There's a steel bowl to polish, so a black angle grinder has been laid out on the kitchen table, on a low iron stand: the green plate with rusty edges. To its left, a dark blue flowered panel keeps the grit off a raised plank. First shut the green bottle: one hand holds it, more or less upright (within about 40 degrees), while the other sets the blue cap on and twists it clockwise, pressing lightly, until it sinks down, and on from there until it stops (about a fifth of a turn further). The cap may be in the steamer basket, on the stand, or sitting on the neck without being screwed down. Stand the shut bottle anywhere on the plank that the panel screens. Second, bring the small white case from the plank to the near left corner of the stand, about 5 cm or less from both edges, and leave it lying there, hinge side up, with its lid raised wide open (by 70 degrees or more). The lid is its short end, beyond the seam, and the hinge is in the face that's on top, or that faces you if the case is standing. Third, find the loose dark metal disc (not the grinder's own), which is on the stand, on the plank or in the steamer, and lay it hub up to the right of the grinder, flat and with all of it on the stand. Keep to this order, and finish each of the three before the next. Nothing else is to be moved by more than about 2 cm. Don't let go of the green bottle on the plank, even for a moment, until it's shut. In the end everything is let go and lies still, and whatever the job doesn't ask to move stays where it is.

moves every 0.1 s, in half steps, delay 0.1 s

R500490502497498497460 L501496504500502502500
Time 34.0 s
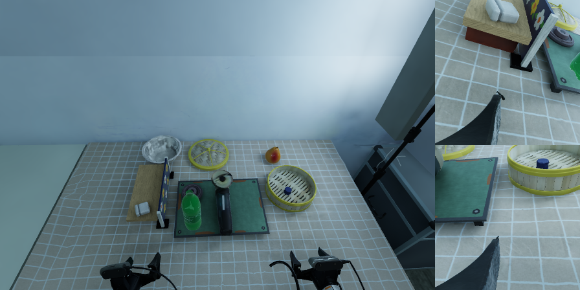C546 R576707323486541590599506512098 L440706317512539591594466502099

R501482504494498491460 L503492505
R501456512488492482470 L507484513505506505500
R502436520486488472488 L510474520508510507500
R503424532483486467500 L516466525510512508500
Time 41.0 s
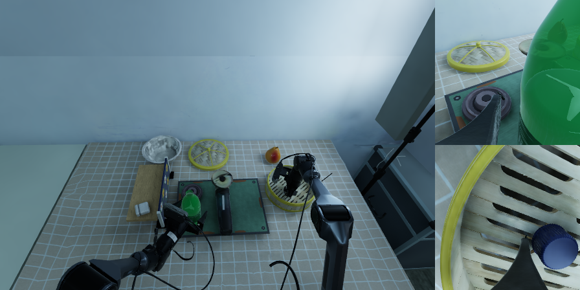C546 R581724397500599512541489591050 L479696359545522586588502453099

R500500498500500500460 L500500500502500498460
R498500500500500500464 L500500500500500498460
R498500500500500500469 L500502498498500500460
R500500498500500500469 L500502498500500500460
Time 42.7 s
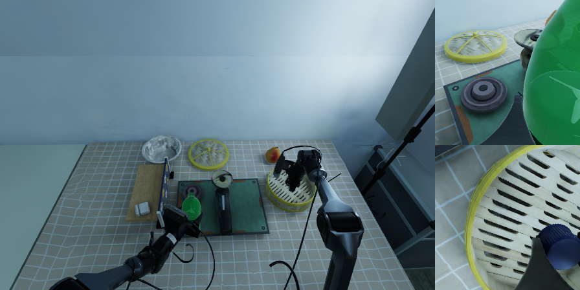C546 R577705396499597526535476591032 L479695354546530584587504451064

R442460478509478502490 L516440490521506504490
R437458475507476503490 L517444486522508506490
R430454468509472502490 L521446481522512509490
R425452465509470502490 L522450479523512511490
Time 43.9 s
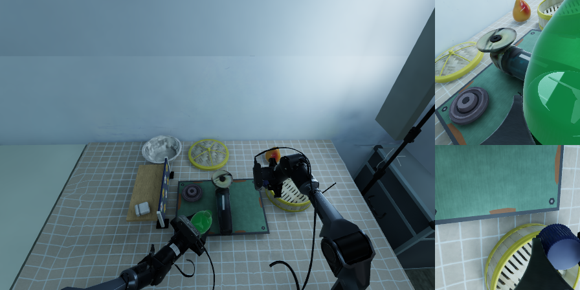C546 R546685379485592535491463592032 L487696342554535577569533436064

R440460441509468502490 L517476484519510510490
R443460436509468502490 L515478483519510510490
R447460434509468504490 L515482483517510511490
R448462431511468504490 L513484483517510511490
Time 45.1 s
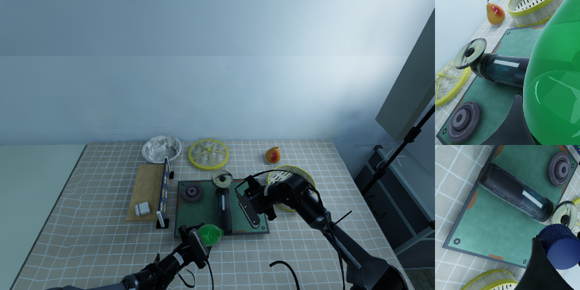C546 R523668347463585537446448566032 L492699335558538571549554431064

R474470416511464506490 L501478504507498494490
R478470415511464506490 L501478504507498494490
R476476419511464504490 L501478504505500495490
R478480427511466502490 L503480503505500497490
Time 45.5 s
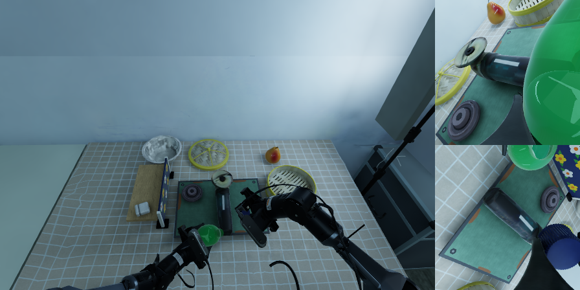C546 R519663334454582534435443550032 L491699334558538572550553431064

R483488448507476503490 L501484506505500497490
R477494462508478498490 L503488505
R473500469509478496490 L503490503
R472500473511478494490 L502494502
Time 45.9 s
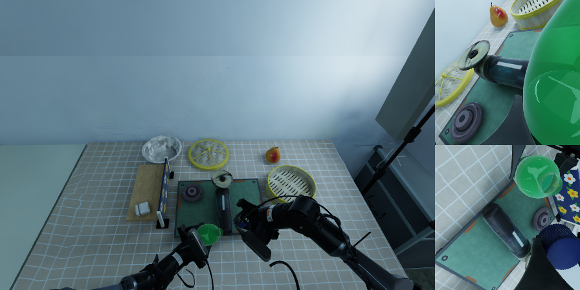C546 R516661326449581530428441537032 L491697335559537572550553432064

R474502485511482494490 L503494503
R474502493509486494490 L502494502
R475502497507488496490 L502496502
R475502497507490496490
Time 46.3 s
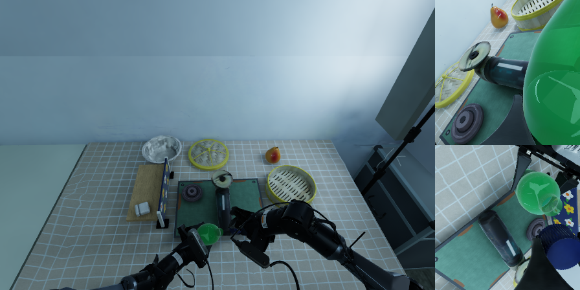C546 R512662323449581529422443526032 L491697335559536572550554432064

R477502497507490496490
R477500499508490498490
R479498498506492499490
R484496499506494501490
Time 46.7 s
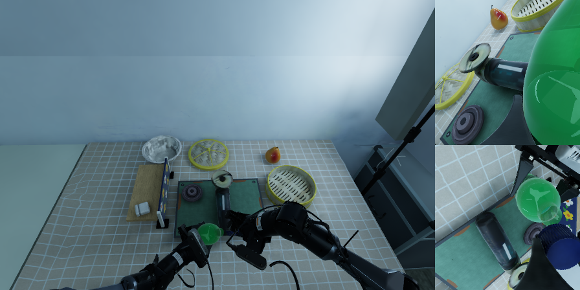C546 R510663322451582528419445521032 L492697335559536572550554432064

R486496503
R489496504
R491496504
R490496502
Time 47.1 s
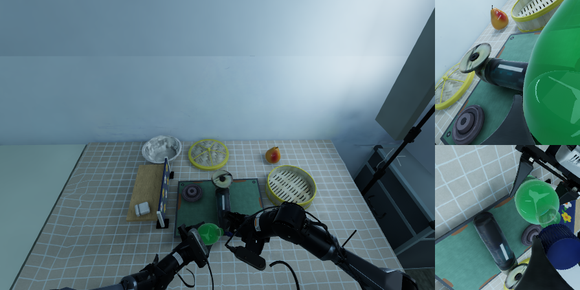C546 R509663322451582528419445518032 L492697335559536572550554433064

R490496502
R492496502
R494498501
hold
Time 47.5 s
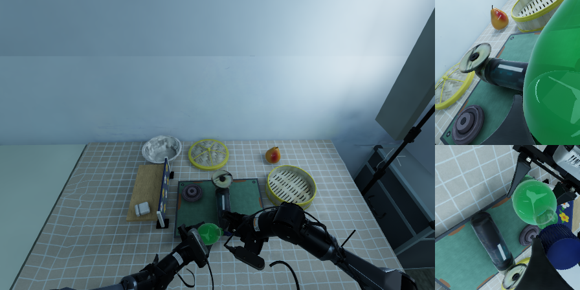C546 R508663322450582529419444517032 L492697335559536572550554432064

hold
hold
hold
R496504501500496498490
R492510502501494494490
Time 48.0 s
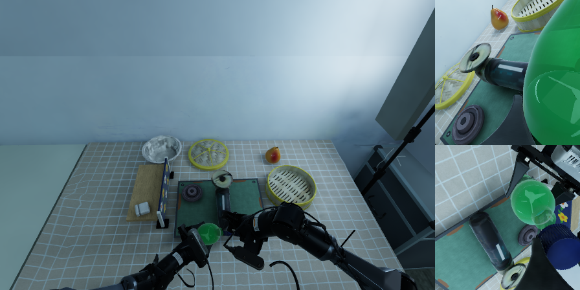C546 R508662322450581529419444517032 L492697335559536572550554432064

R485522505504488491490
R481530506506486489490
R483526506504488491490
R487526505503492493490
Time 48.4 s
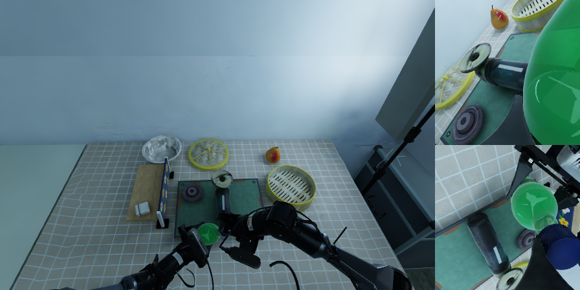C546 R505665323451583528416447512032 L492697335559536572550554432064

R489524504501494496490
R491524504
R493524504
R494522501501496496490
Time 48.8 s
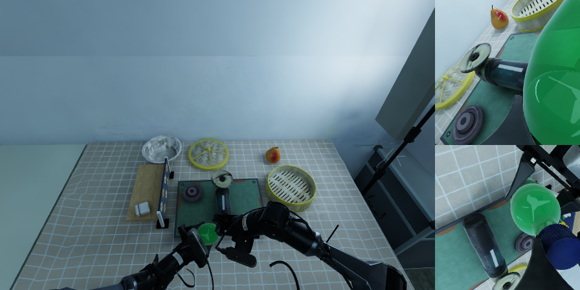C546 R503668324452583527415448509032 L492697335559536572550554433064

R495522503
R493524504
R493520504
R496514501
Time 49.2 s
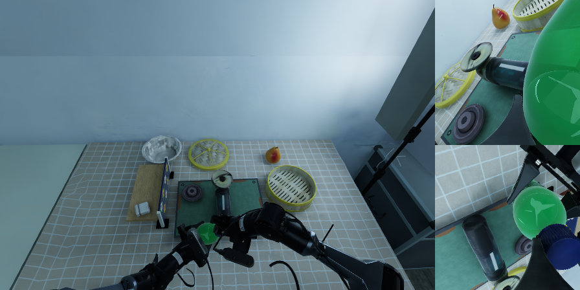C546 R501671324452584527414449508032 L491696335559535573551554433064

R500510500
R502508500
R502506498
R502504498
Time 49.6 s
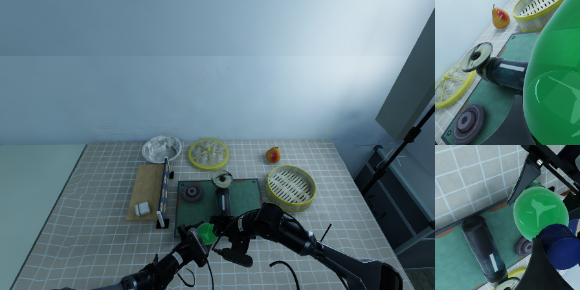C546 R501672325452584527414449507032 L491696335559535573551554433064

R502504500
R502504500
R502502498
R504502499
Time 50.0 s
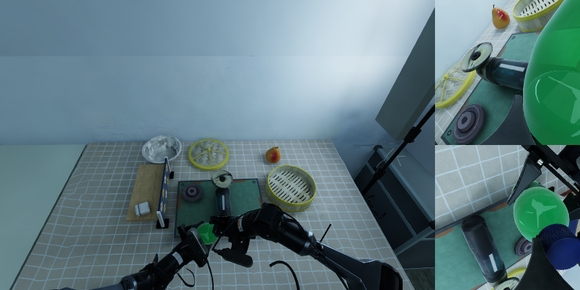C546 R501672325452584527414449507032 L491696335559535573551554433064

R502502500
hold
R500506500498502500490
R497512503
R495514505496504501490
R493516506496504501490
R491520504496506501490
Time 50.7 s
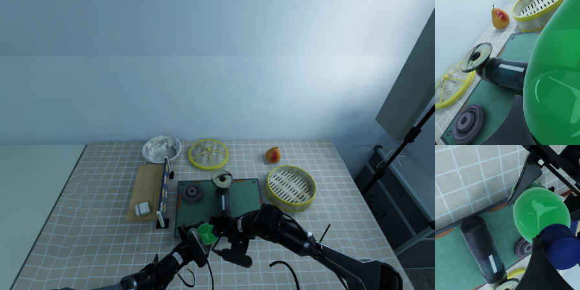C546 R500673325452583527415449507032 L491696335559535573551554433064

R491518504487522505490
R493514504478536511490
R493512504463558518490
R495512503454572524490
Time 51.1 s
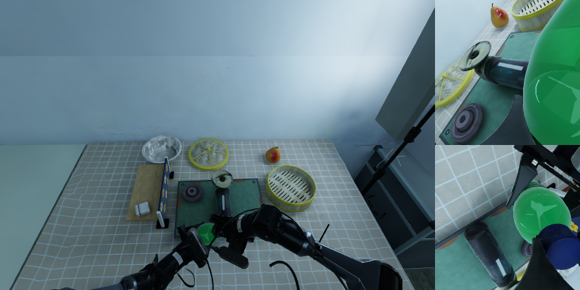C546 R500674325452583528419446522032 L491697335559536572551553432064

R495512503443590531490
R495510503438602534490
R497510503432608537490 L502496500
R497508503432610537490 L502496500
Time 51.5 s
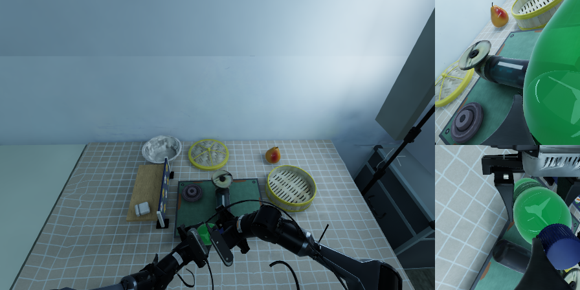C546 R500674325452584527452449571032 L491697335558537572551553432064

R497508503432612537490 L502494502
R497506503430614537490 L502494502
R497506503431614539490 L502494502
R497506503429614540490 L502494500
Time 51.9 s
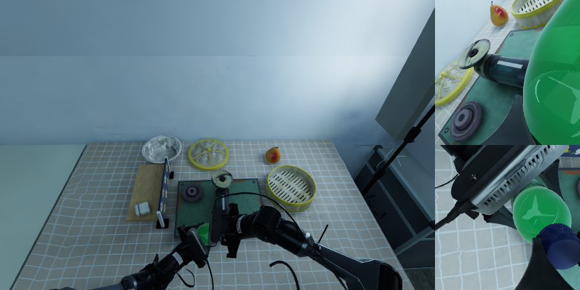C546 R501675325454584527509474596032 L491698335558537572550553432064

R500500500500500500490 L501490504
R500500500500500500490 L501488504501496494490
R498500500509486496490 L499488504500496492490
R498502500505490497490 L501490504501496494490
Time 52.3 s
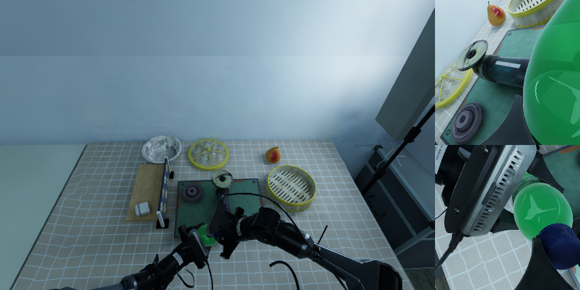C546 R501676324455585527533488594032 L491698334558538572548555432064

R500502500503494497490 L501492504499498494490
R500504502502494498490 L500494502
R500504500 L500494502499498494490
R498504500494508501490 L498496502
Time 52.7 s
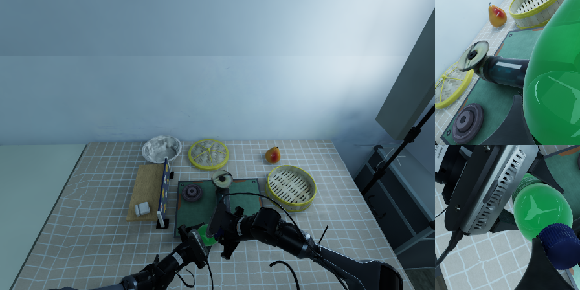C546 R501676324454585527531487594032 L491698334558537572549555432064

R498504500487520505490 L498496502
R500504500489520504490 L498496502
R500506500491516504490 L498496502
R500506500492510502524 L498498502
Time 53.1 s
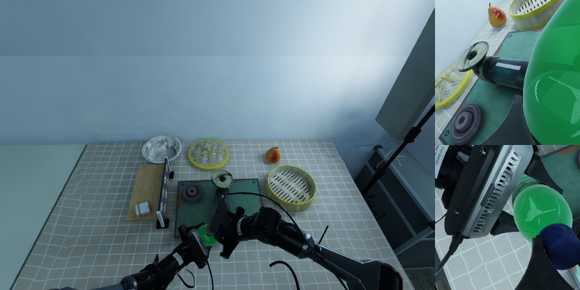C546 R501675324454585527535489593032 L492698334559537572549554432064

R500506500492510502524 L497498503
R500508500494510501520 L498498502
L495518495496502509490
L494532491493504514490
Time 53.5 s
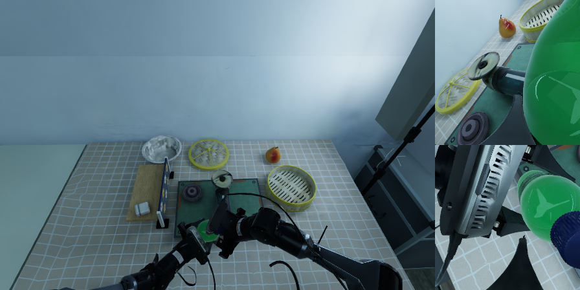C546 R501677324455585527540492592054 L492692336560530574555553435064

L494532491493502514490
R498496500 L496524493496502511490
R503486497 L497518495498502509490
R511474494 L497512495
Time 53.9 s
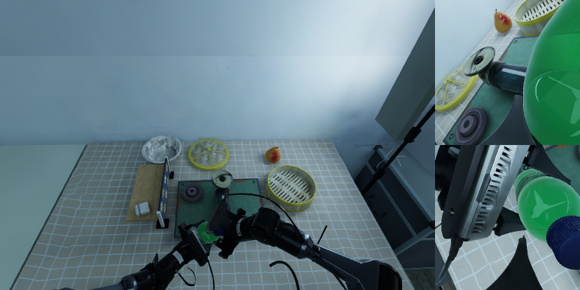C546 R501677324455585526540493591054 L492695336559534573552554434064

R528454490503498503500 L499510496
R542436487 L500508498
R558442496503498505500 L493496504499496496490
R570456510503500505500 L486488509498494492490
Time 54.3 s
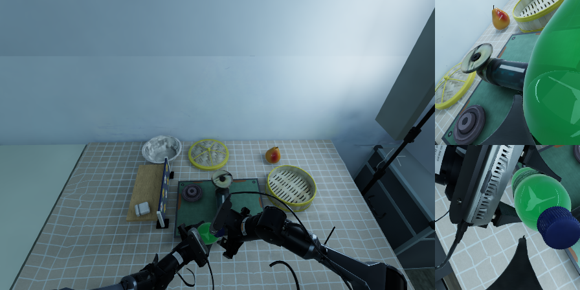C546 R505672322455585527540492591054 L491696335559535573551554433064

R576476519 L470472523497486484490
R576490522503498503500 L457456536497480476490
R565498519505502505500 L450446542496478472490
R554502515508506507500 L448438544498476472490
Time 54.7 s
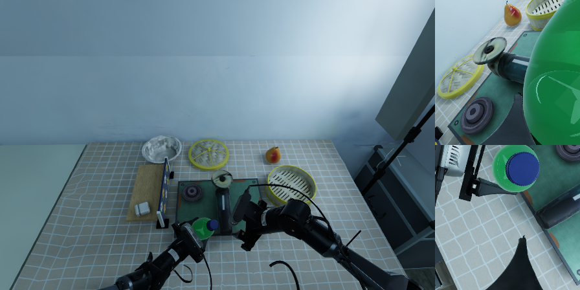C546 R517668326454584528541492591054 L486693339555533577560548436064

R540502514508512510500 L450432545498476470490
R530500516511516514500 L450430545500476469490
R526500515512518516500 L450430545500476469490
R526500517512520518500 L448430546500476469490
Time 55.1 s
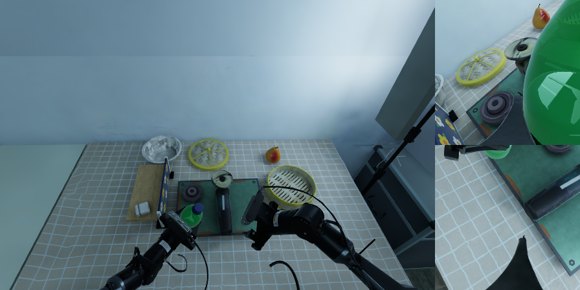C546 R524671328453582533547491588054 L477686346547528584575536445064

R528502516514522517500 L448428546500476469490
R530502518514520517500 L447428546500476469490
R530502516514520517500 L447426546500476469490
R530502516516520517500 L447426546500474469490
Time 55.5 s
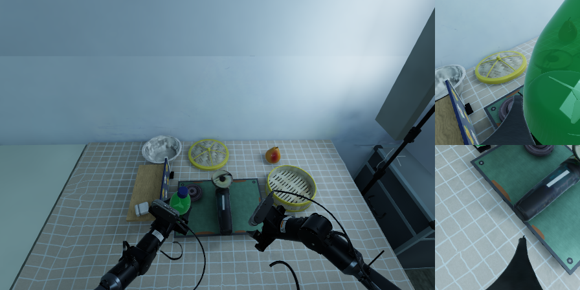C546 R528673330451576542557491582054 L468677353538524589587522456064

R530502514516520519500 L447426546500474471490
R532502514516518519500 L445428547502474471490
R529502510514518519500 L439438550500474473490
R528502508514516519500 L438450554501476475490
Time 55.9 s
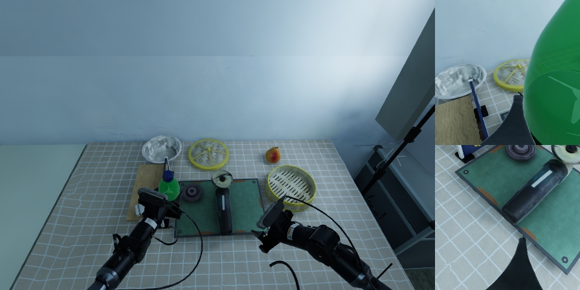C546 R533676331450569552566492575054 L459668360528521594595510470064

R528504506515516521500 L439468560501478485490
R528504506516514519500 L440478564503482493490
R526504505516512519500 L441482566503482497490
R523502503516512519500 L439480566505482497490
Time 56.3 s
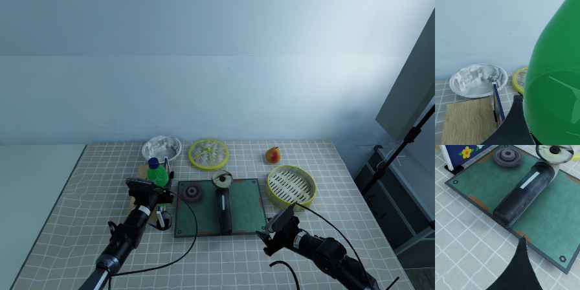C546 R537679332448561560572494569054 L449665369517521596598502482064

R523504501514510519500 L439476566507482496490
R522504499515510521500 L439472568507482496490
R520504498514508519500 L439472568508482498490
R518504496514508519500 L437472567510482498490
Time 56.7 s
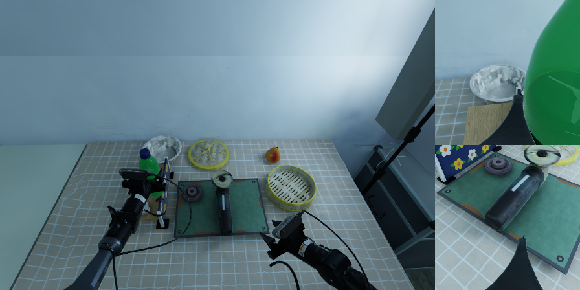C546 R541683331447553566577497564054 L439666379507522597600502492064

R512498497511506514500 L434474565510482498490
R508494498509504512500 L434476565508482498490
R504488501506502509500 L442488562506484499490
R504488501507502505500 L447502558503486497490
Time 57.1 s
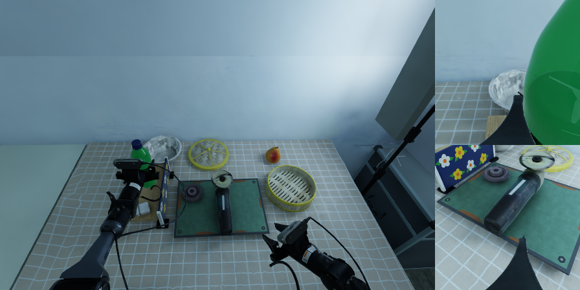C546 R543684330445546570579500562054 L429666390498522598600502501064

R502488502505500503500 L454520551502488498490
R502488502505500503500 L459532548502490498490
R502488502505500503500 L469536537504494499490
R502490502505502503500 L477530527506494499490
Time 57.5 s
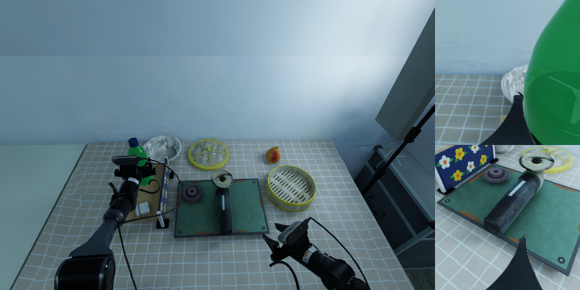C546 R543684331445546570579500562054 L423674397493526596600502507064

R502490502 L484512520508496498490
R500494502 L490510510508498500490
L491512506508498498490
L493514504506498499490
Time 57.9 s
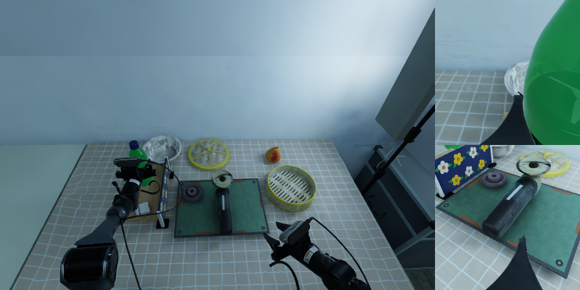C546 R543682331445544572580500561054 L421680400492526596600502508064

L493512504
L493506504
L493502504506498499490
L492502502506498499490
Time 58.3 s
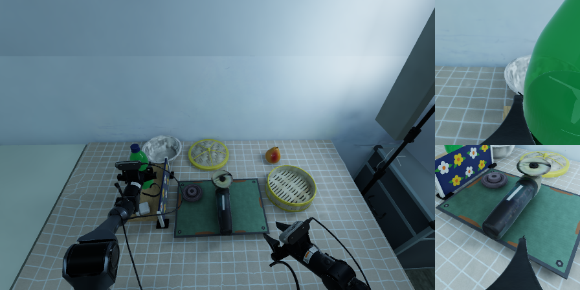C546 R543682331445543572579500561054 L421684400492526596600502508064

L492504502506498499490
L492504502506498499490
L492506502
L492508502
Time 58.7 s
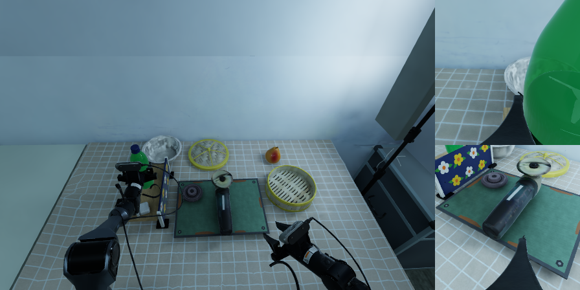C546 R543682331445543572579500561054 L421685400492523597600502508064

L494506501
L494506499
L494508499
L494508499
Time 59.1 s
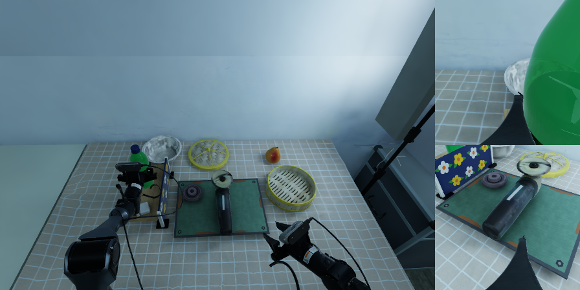C546 R543682331445543572579500561054 L421685400492522597600502508064

L494508499
L494506499
L494506499
L494506499
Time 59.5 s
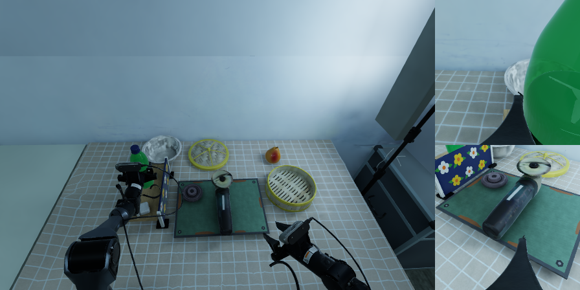C546 R543682331445543572579500561054 L421685400492522597600502508064

L496506499
L498506498
L498504500
L498504500
L498504500
L498504500
L498504500
L498504500
L498504500
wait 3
L500502500498500500536
